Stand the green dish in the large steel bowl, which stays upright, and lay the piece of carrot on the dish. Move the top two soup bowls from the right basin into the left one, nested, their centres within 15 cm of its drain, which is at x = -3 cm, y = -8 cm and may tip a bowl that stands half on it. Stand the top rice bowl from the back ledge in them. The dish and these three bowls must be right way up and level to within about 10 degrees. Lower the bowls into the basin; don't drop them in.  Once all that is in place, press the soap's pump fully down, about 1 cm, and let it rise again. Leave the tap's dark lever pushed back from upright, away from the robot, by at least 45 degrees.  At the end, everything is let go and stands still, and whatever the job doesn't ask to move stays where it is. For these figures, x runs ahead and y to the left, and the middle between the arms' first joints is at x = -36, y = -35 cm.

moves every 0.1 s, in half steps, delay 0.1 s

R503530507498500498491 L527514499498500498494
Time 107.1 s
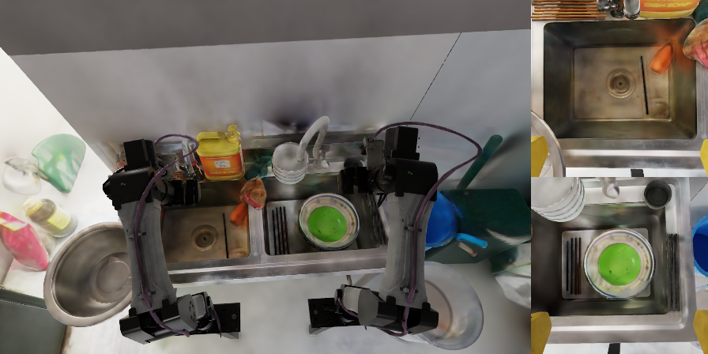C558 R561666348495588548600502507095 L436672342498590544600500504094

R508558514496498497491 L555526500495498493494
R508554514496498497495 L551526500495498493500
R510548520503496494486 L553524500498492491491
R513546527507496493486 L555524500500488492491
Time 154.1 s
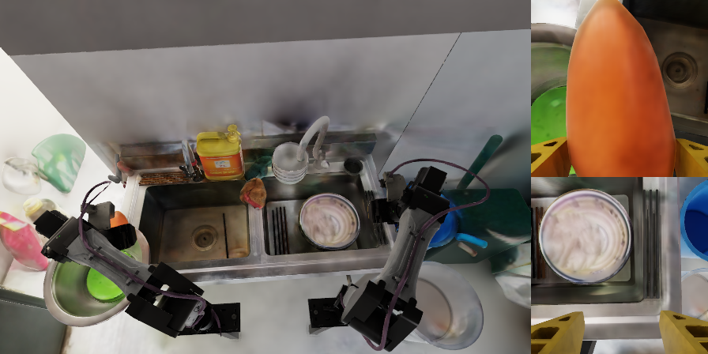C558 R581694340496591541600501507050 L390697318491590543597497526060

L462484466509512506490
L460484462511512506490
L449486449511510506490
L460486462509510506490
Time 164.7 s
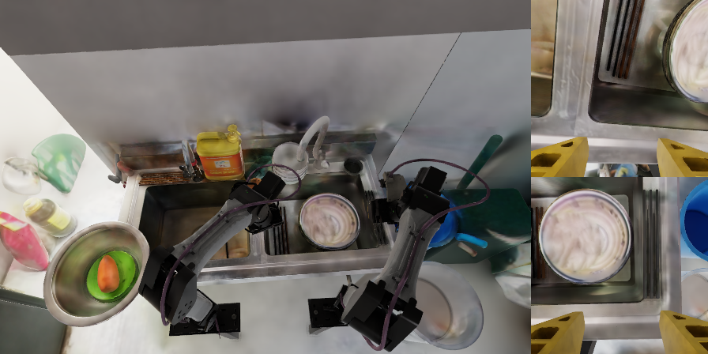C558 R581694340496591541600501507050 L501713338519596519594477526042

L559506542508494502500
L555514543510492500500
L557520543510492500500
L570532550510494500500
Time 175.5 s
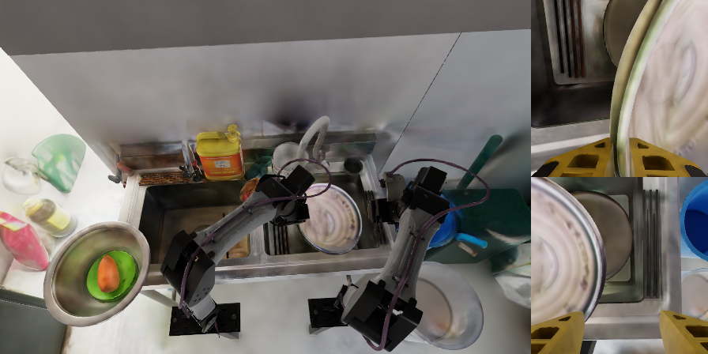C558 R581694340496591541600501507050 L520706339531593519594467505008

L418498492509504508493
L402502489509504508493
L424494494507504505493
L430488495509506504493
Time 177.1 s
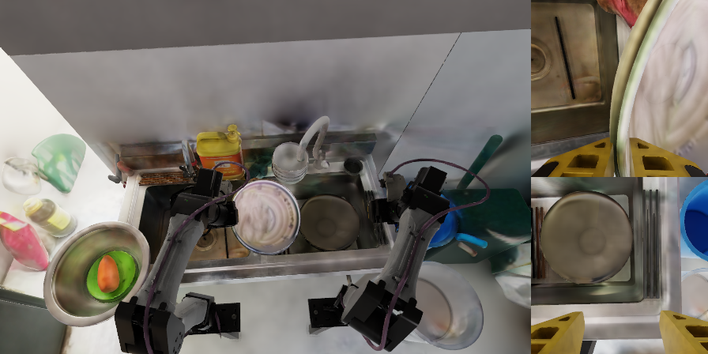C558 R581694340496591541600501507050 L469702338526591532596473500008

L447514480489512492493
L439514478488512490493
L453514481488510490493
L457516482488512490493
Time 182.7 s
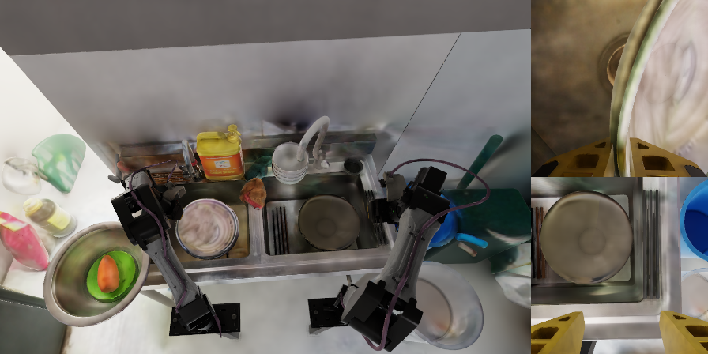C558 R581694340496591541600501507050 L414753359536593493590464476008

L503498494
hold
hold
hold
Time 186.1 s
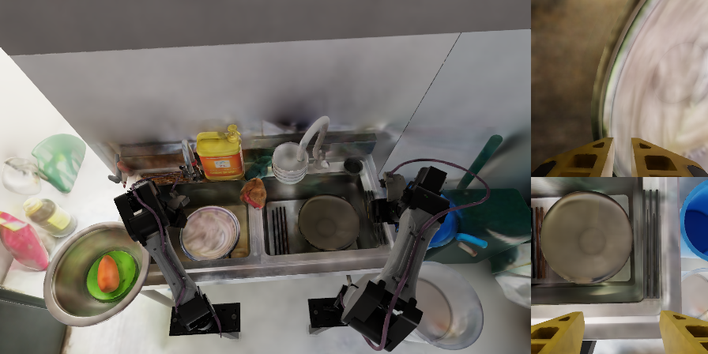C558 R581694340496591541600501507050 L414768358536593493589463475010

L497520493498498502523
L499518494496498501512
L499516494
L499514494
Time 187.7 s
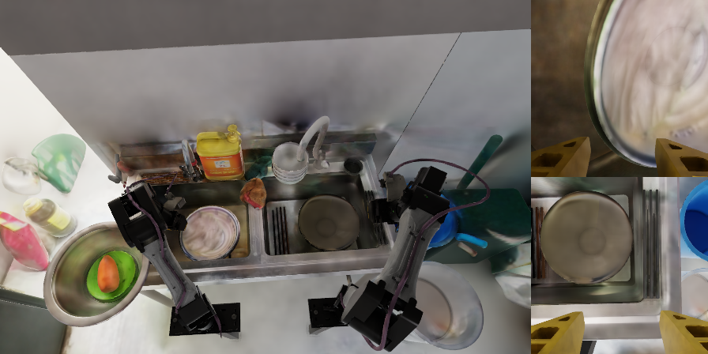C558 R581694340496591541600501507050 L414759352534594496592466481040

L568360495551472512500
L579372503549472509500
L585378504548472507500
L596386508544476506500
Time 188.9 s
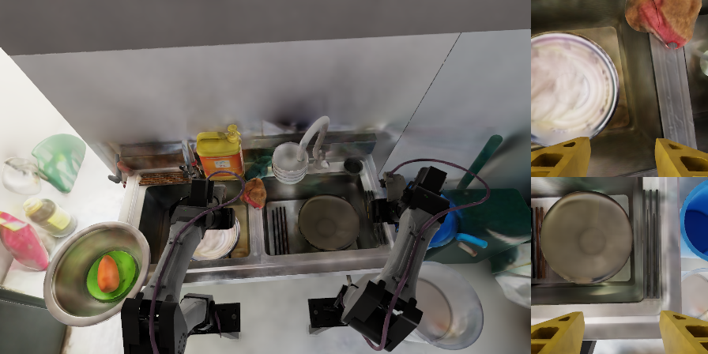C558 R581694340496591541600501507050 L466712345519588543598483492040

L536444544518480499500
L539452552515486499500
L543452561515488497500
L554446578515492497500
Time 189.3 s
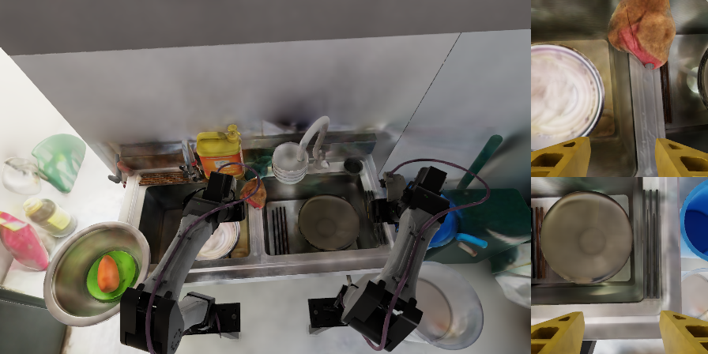C558 R581694340496591541600501507050 L472708350516588546599483498040

L547452562515496495500
L540454567515496495496
L539458573513496494500
L548456589513498494500
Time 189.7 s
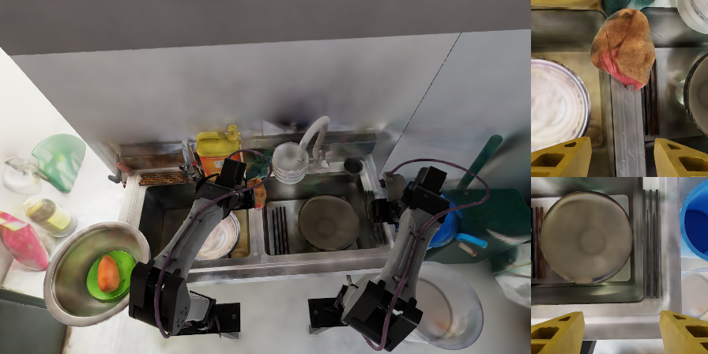C558 R581694340496591541600501507050 L479706358516587546598482500038

L539460571513500494500
L540462567511502494500
L541462571510502492500
L551458587510504492500
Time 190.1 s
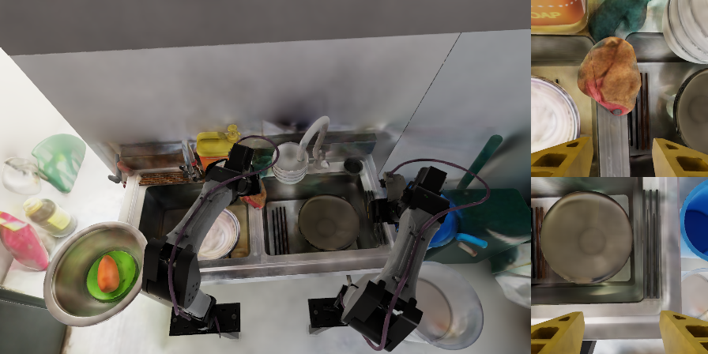C558 R581694340496591541600501507050 L484704371517587546598481501037

L544466566510504492500
L546466560508504491495
L546466558506504491495
L550462569508506491500
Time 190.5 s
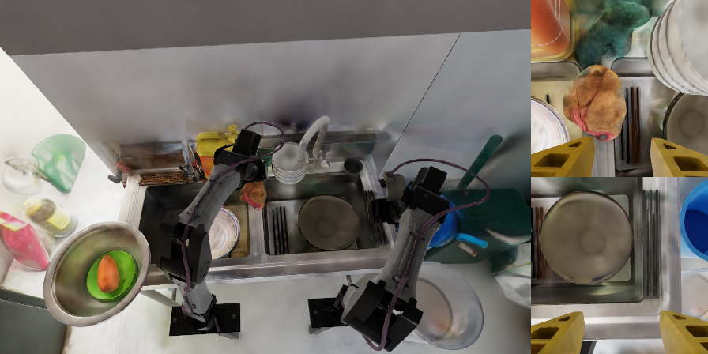C558 R581694340496591541600501507050 L489703380518587546598479501033

L546468560506506491500
L534474535505504493500
L530474526505504493500
L528472524505504493500
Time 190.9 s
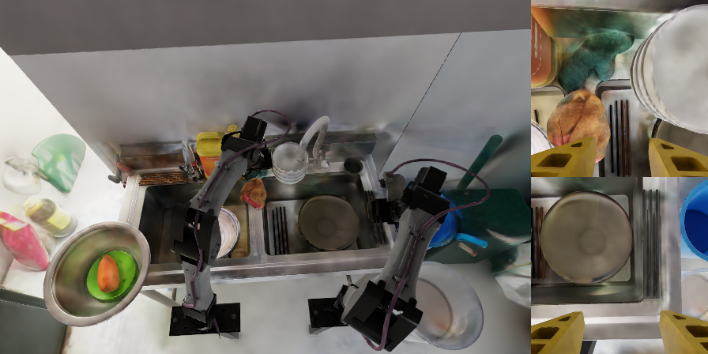C558 R581694340496591541600501507050 L493702389520587546597477500032

L531470530507504493500
L529472528507504493500
L526476523507504495500
L526474521507504495500
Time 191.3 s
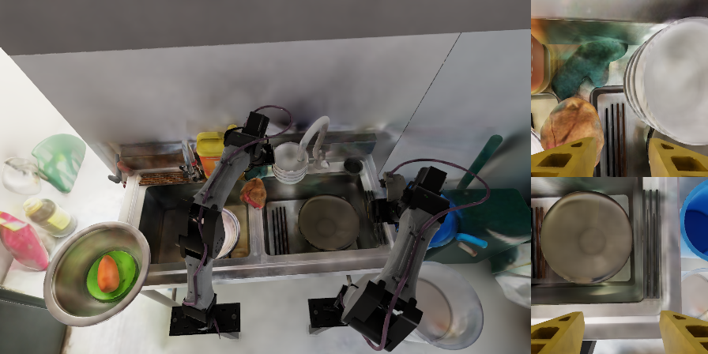C558 R581694340496591541600501507050 L495701392521587545597476500032

L526474521507504495500
L526474521507504495500
L523474517507504495500
L520476512507504495500
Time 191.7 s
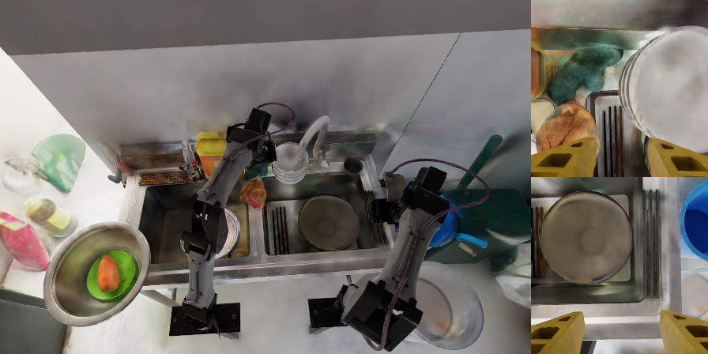C558 R581694340496591541600501507050 L497701395522587545597476500032

L517476507507504495500
L517476507509504496500
L517476509509504496500
L517474509509504496500
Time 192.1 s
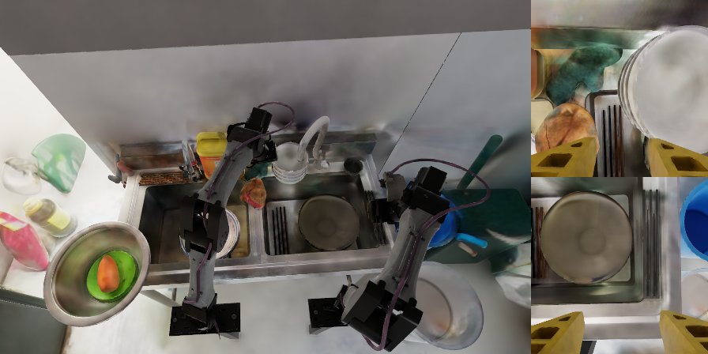C558 R581694340496591541600501507050 L497701395522587544597476500032

L517476509509504496500
L513482509507502495500
L507492505
L501494504
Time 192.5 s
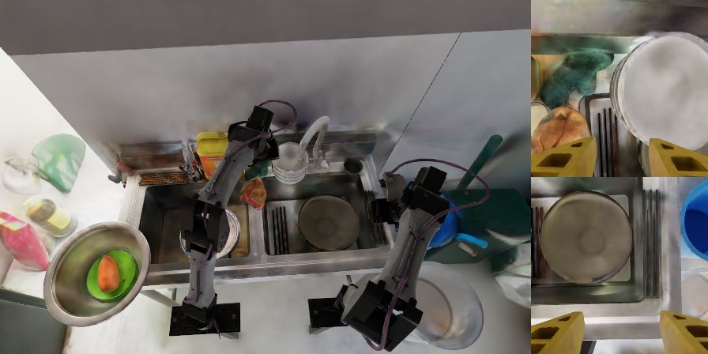C558 R581694340496591541600501507050 L499699395524586546597474498032

L499496504
hold
hold
hold
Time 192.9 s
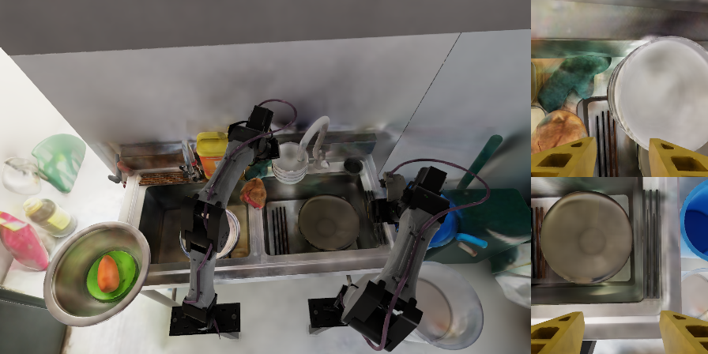C558 R581694340496591541600501507050 L500698396525585547596473498032

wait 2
L505518507499498506500
L509538516500498512500
L511554527499496516500
L512564533499494518500
L506556534501492516500
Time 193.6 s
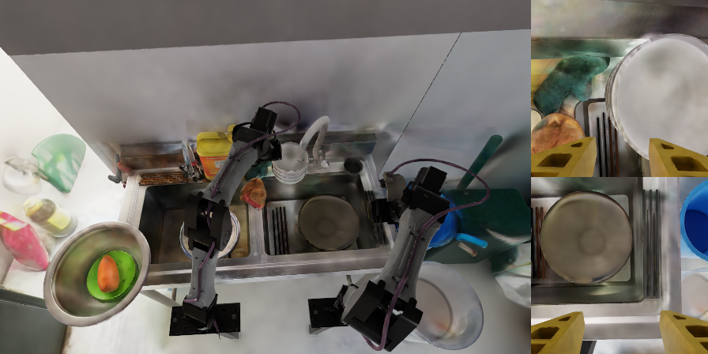C558 R581694340496591541600501507050 L502704398521587545597477497032

L500540531504492513500
L497526528504492509500
L497520528505494507500
L498516522505496505500
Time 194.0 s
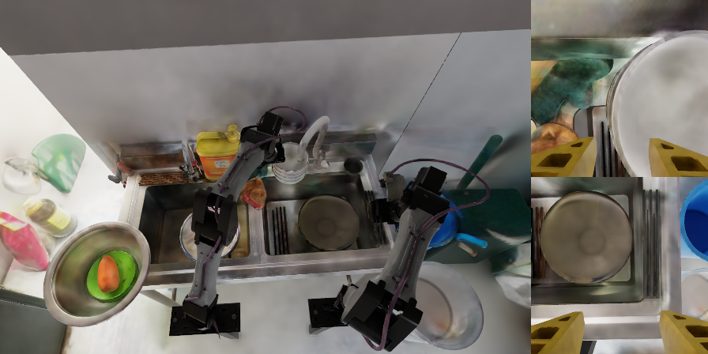C558 R581694340496591541600501507050 L503710401517587546598481499032

L497518518503496505500
L497520516501496504500
L497528516501496506500
L497532516499496506500
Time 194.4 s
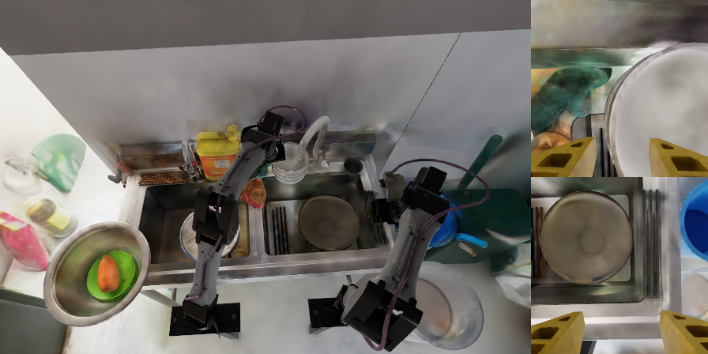C558 R581694340496591541600501507050 L503711402517586547598481499032

L497530516499496506500
L496522511
L496514511
L496506509
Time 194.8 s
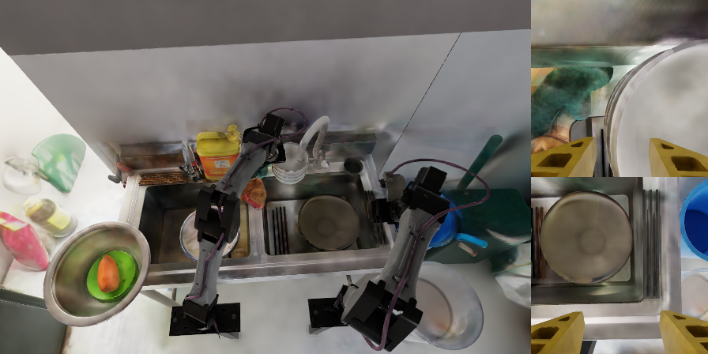C558 R581694340496591541600501507050 L504714403517587546598482499032

L496506509
L496506509
L494506509
L495508507
L497508504
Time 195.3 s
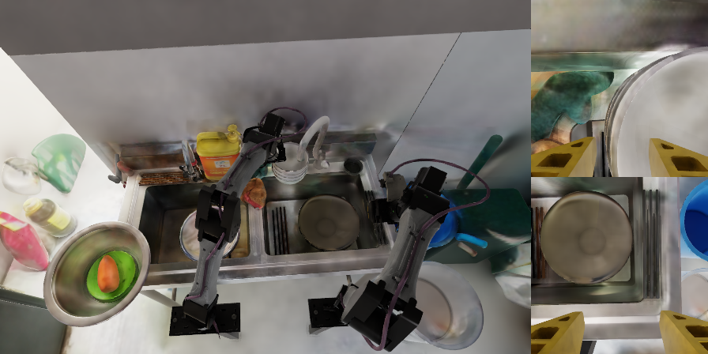C558 R581694340496591541600501507050 L503714404515587547598482500032

L498504502
hold
hold
hold
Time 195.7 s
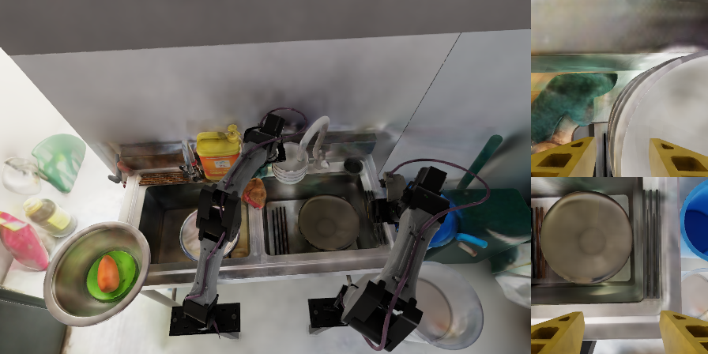C558 R581694340496591541600501507050 L503715405514587547599484501032

L500498498500500500468
L500500498500500500468
L500500498500500500488
L500500498500502500494
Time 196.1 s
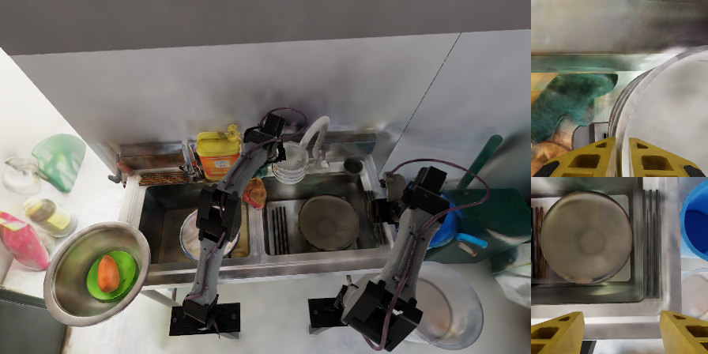C558 R581694340496591541600501507050 L503715405514587547599484501007

L500500498500502500494
L500500498500502500494
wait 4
L500478498
L500458500
L500436500
L503420507
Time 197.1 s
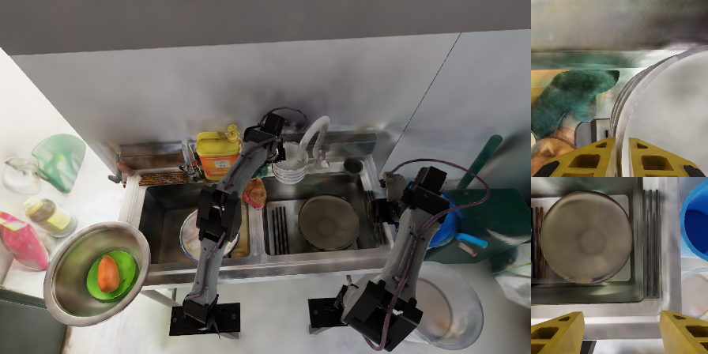C558 R581694340496591541600501507050 L503712404513588546599485501007

L495418505509498498494
L488424498513498498494
L474438477512498500494
L463426458518496501494
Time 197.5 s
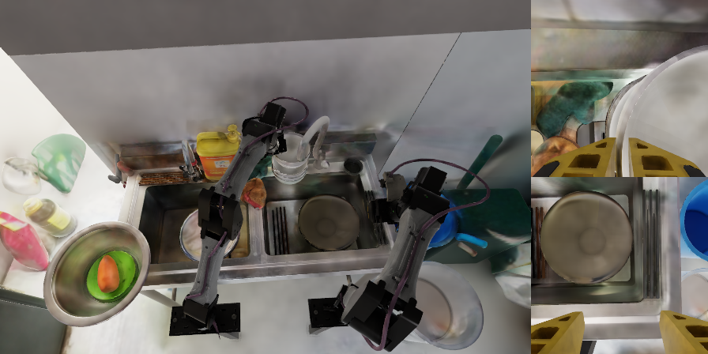C558 R581694340496591541600501507050 L503704405514586548599484501007

L456418443520496500494
L456412445525496497494
L457422447527498495494
L469442470523498496494
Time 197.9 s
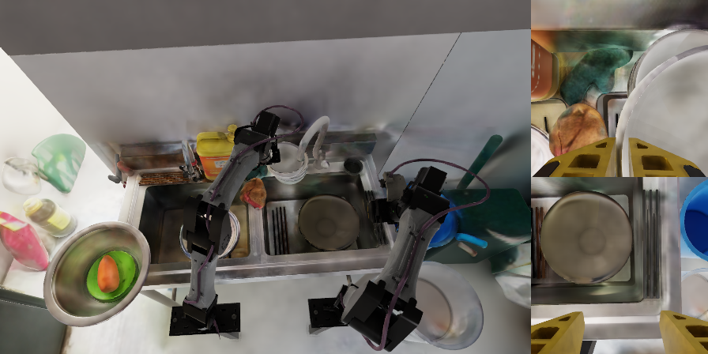C558 R581694340496591541600501507050 L496700390511587549599487501007

L468456467519498497494
L464462467519496497494
L455466447517496497494
L461456460517496497494
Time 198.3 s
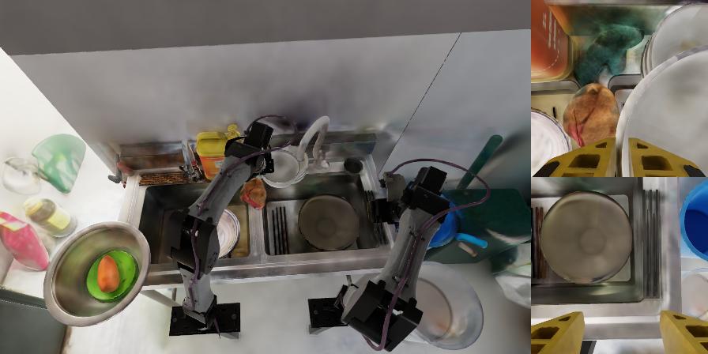C558 R581694340496591541600501507050 L491700382511587549599488500007

L464450465519496496494
L464454463519498496494
L456468445515498499494
L464468456515498499494
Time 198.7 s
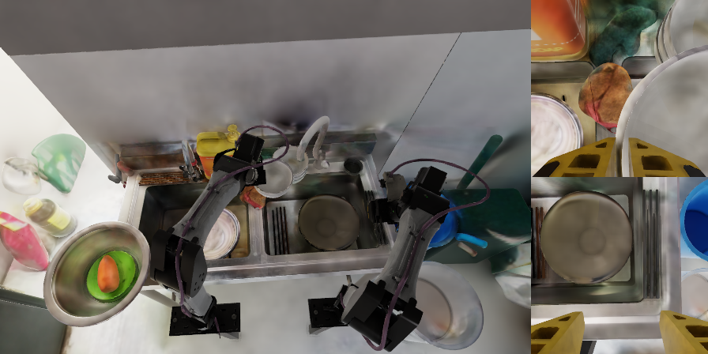C558 R581694340496591541600501507050 L485699372510586551599488500007

L463468460515498499494
L457476457515498499494
L447484445511496498494
L459480460511498498494
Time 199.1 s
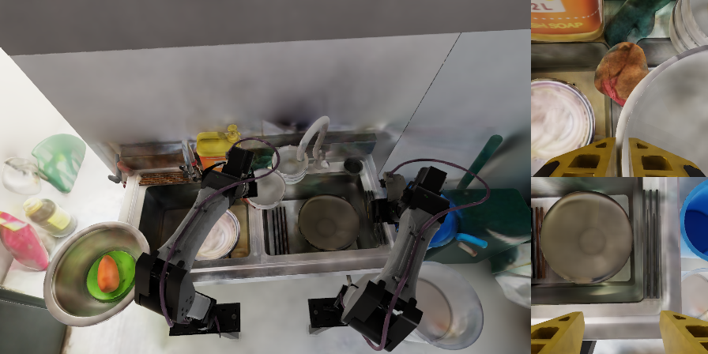C558 R581694340496591541600501507050 L479699362509585551599489501007

L457484467511498498494
L451498468509500498494
L438512460
L454502473507502497494
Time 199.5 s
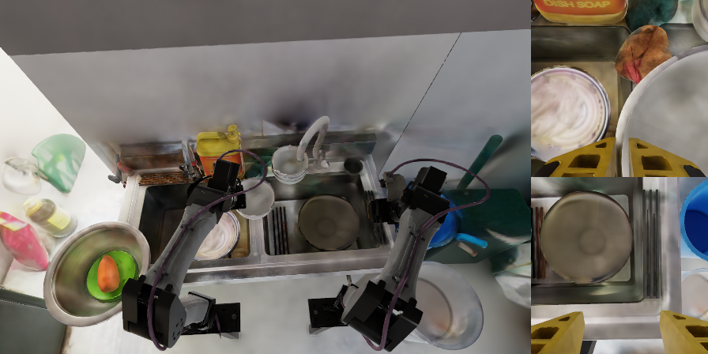C558 R581694340496591541600501507050 L468702353506586551599491504007

L458502486507506495494
L456510496507506493494
L441526491505506495494
L458516494505506495494
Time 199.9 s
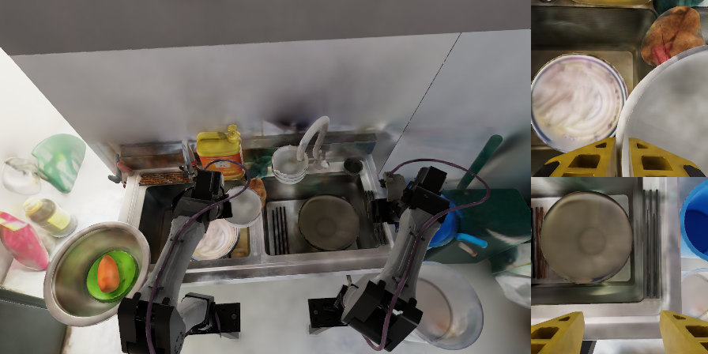C558 R581694340496591541600501507050 L460706349506587550599490505007

L463512503507510495494
L459514513509512494494
L443526511509508494494
L457520510507508495494
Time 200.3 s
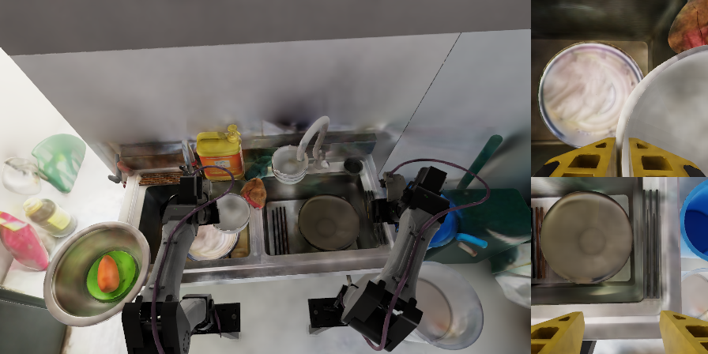C558 R581694340496591541600501507050 L448713347506588547599490506007

L464526516507512495494
L464532520507512495494
L450544519507510495494
L462532517507508495494
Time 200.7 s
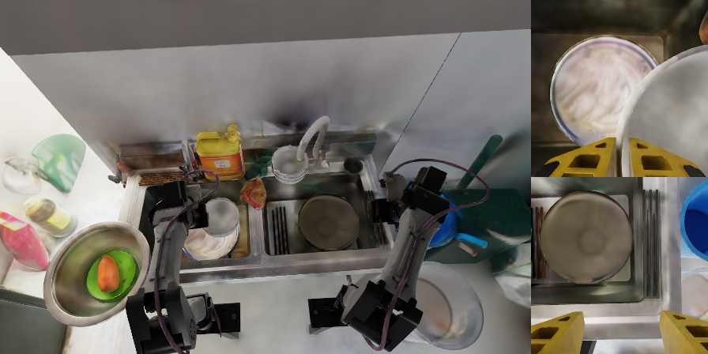C558 R581694340496591541600501507050 L440720346507589545599489506007

L469534523509510496494
L470540529511510494494
L461556531509508494494
L470542527509508496494
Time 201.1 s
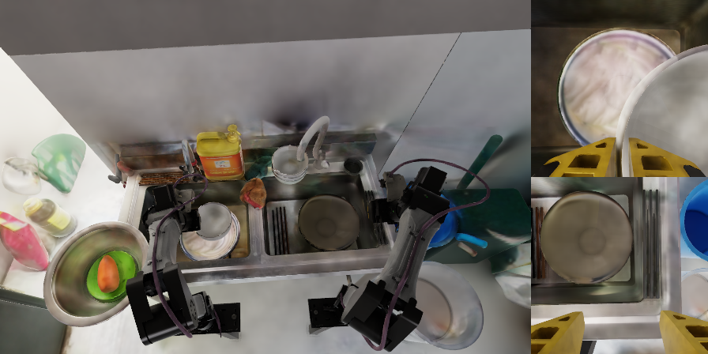C558 R581694340496591541600501507050 L434728347508590543599488505007

L476542532513508496494
L476542538515508497494
L472560539513506496494
L478546532511506496494
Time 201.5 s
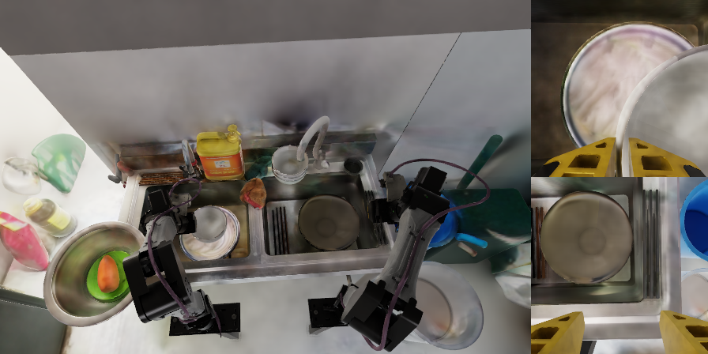C558 R581694340496591541600501507050 L429738349509590543599488503007

L484548532513506496494
L488546532515504497494
L490554529515504497494
L492552523511502496494
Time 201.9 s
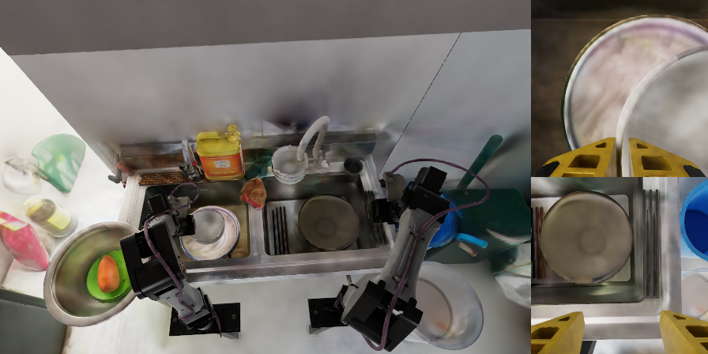C558 R581694340496591541600501507050 L426749351510590542599488502007

L494528523513502496494
L495518526515502497494
L498514522513502496494
L503520517511502494494
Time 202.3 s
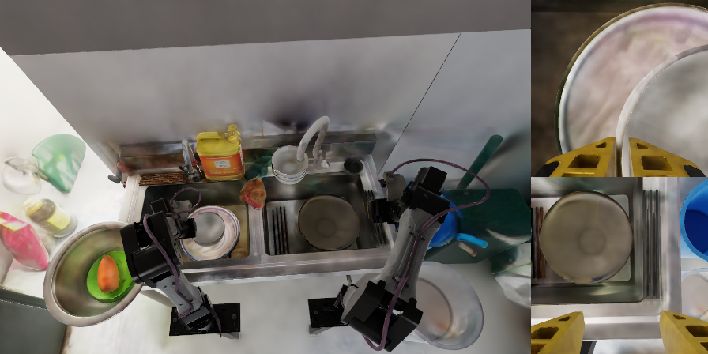C558 R581694340496591541600501507050 L425756353509589544599489502007

L504520511507502493494
L504516509507502493494
L504512511507502493494
L504512511507502493494
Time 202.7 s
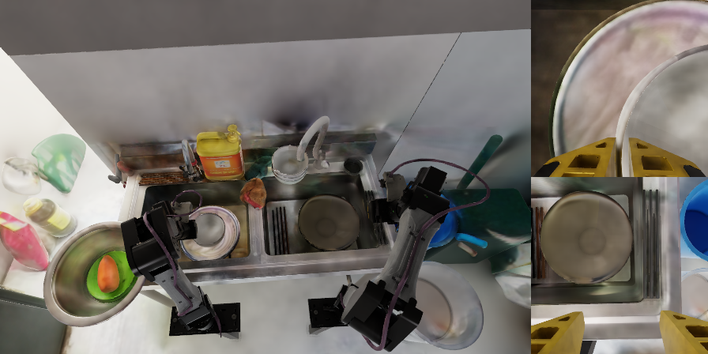C558 R581694340496591541600501507050 L424760353509589544599489502007

L504514509507502493494
L505512507507502493494
L507506505505502493494
L507500507505502493494
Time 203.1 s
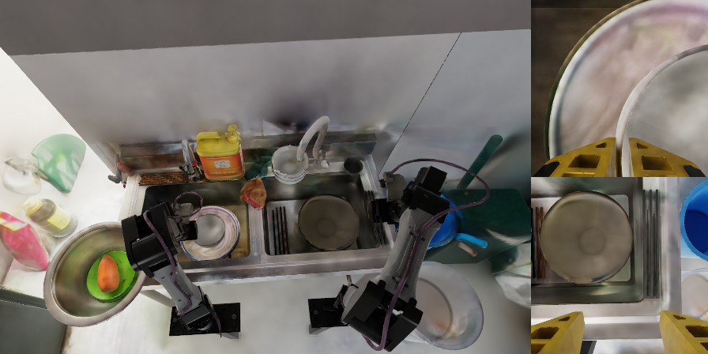C558 R581694340496591541600501507050 L424762353509589545599489502007

L506496509505502493494
L507496507505502493494
L507496507505502493494
L505498507505502495494
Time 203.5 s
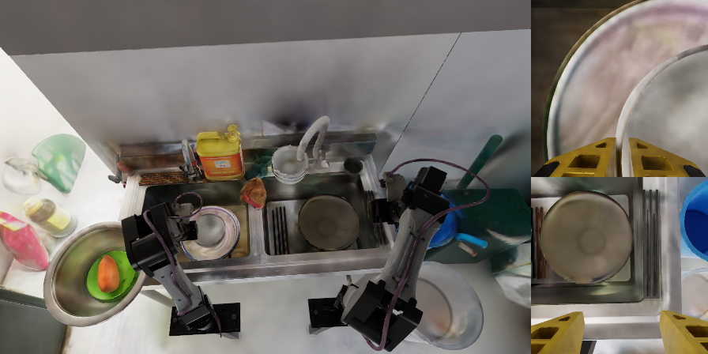C558 R581694340496591541600501507050 L424762354510588545599488501007

L503498505
hold
hold
hold
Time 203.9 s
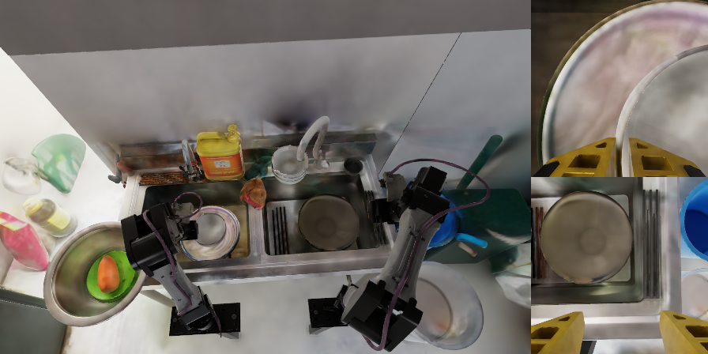C558 R581694340496591541600501507050 L425762354512587547599486500007

hold
hold
L498518500497500504494
L496532499497500507494
L496534497497500507494
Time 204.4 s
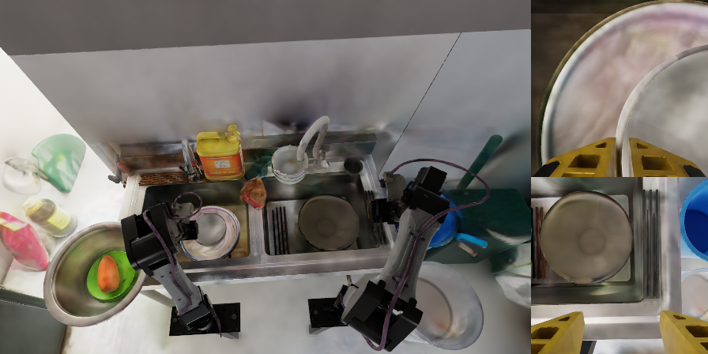C558 R581694340496591541600501507050 L425763354512587547599486500007

L494530497496500509494
L492524500498498512494
L492524498498498512494
L494522497496498509494
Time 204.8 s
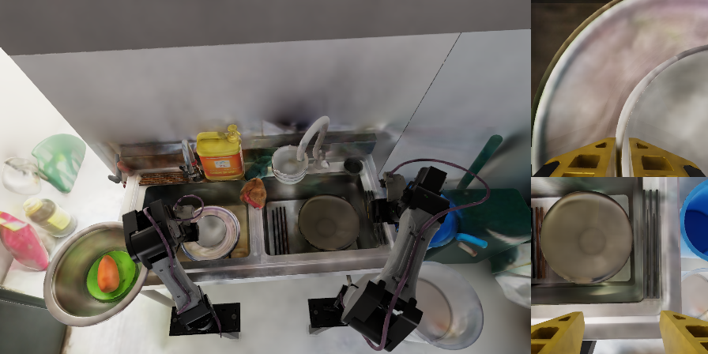C558 R581694340496591541600501507050 L425768354511588546599487500007

L497520495497500507494
L496520497497500506494
L497522495497500506494
L497516495497498506494
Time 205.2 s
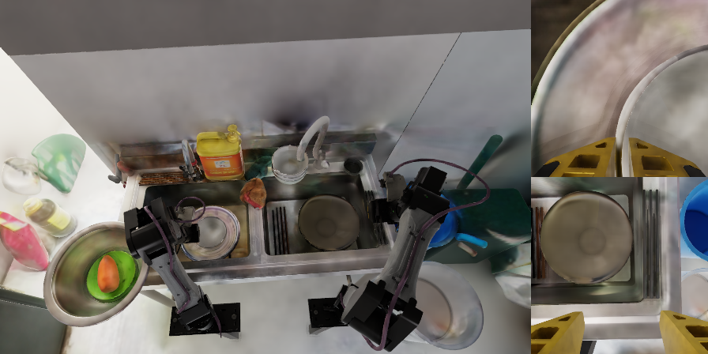C558 R581694340496591541600501507050 L424771354510588546599488500007

L496508497497498506494
L496504499499498506494
L496504497497498506494
L496504497497500506494
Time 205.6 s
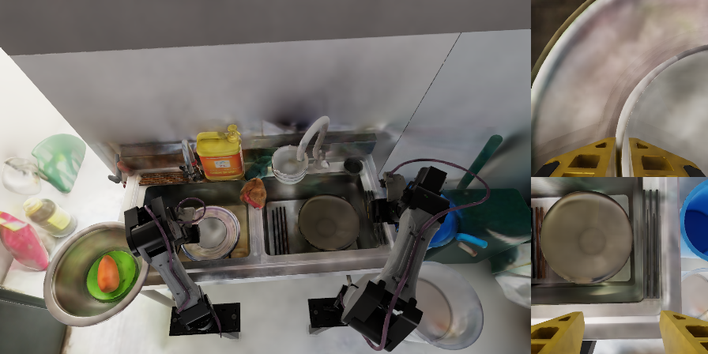C558 R581694340496591541600501507050 L424771354510588546599489500007

L499506496497500506494
L501504496497500506514
L503504494497500504507
L505504495498498502510
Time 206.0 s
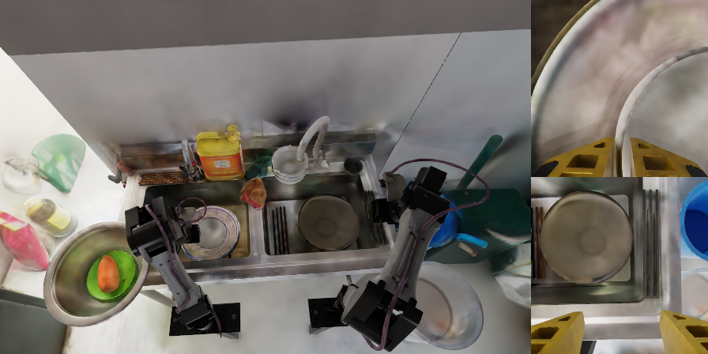C558 R581694340496591541600501507050 L424772354508588546600491500013

L503504493
L503504493
L502504492
L502504492
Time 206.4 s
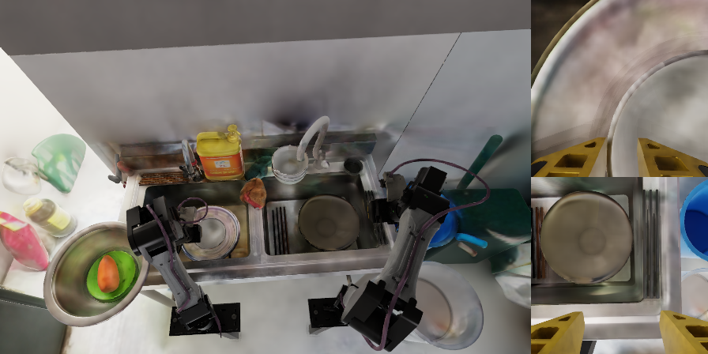C558 R581694340496591541600501507050 L425772355508588546600491500018

L502504492
L502502492
L501502494
hold
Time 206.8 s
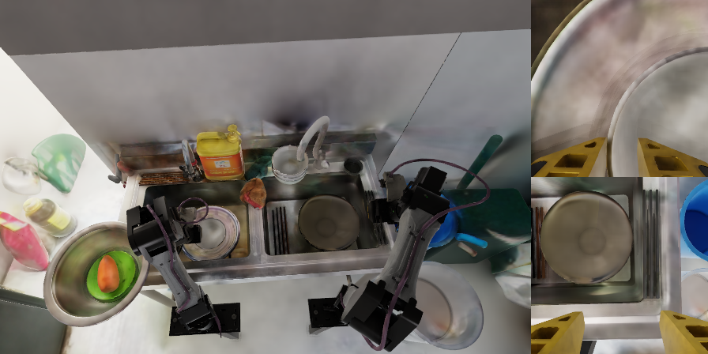C558 R581694340496591541600501507050 L425772354507589546600492501018

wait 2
L496474491
L493448482
L496416479
L493398482
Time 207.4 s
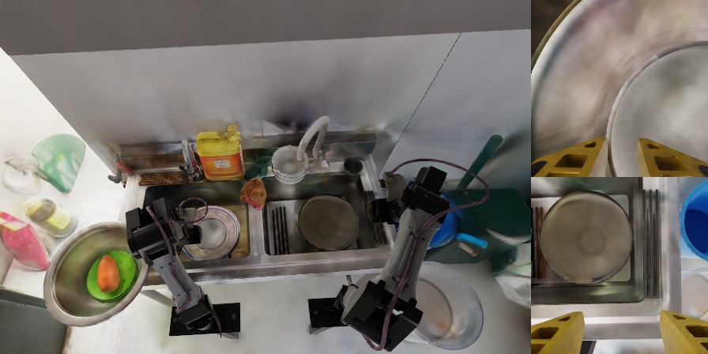C558 R581694340496591541600501507050 L425767352507589544600491502018

L521388486503504507500
L550390483502506509500
L574390484502506513500
L582392485502504513500
